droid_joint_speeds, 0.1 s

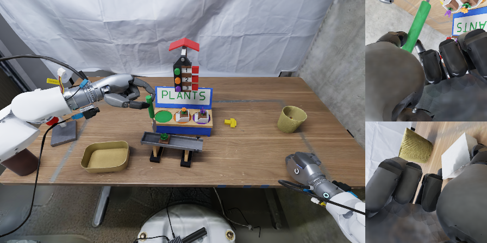R joints -107 -61 1 -109 -125 -20 9, 391 -442 28, 62 -75 -24, -78 -61 -10, 57, tips -76 -133 221, -76 -203 222, -31 -144 124, -10 -148 122, 4 -150 110. L joints 62 56 3 -109 -16 -25 -31, 427 127 286, -21 -83 -52, 97 -25 1, 13, tips -47 149 222, -46 172 223, -23 143 133, -4 147 129, 10 155 118. Camera 42 15 612, 69 3 -73, 3 -100 -1

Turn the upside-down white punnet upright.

[-0.46, -0.26, 0.55, -0.51, 0.65, 0.32, 0.07, 0.53, 0.000, 0.000, 0.000, 0.000, 0.000, 0.000, 0.000, 0.000, 0.000, 0.000, 0.000, 0.000, 0.000, 0.000, 0.000, 0.00, 0.00, 0.00, 0.00, 0.00, 0.00, 0.00, 1.00, 0.000, 0.000, 0.000, 0.000, 0.000, 0.000, 0.000, 0.000, 0.000, 0.000, 0.000, 0.000, 0.000, 0.000, 0.000]
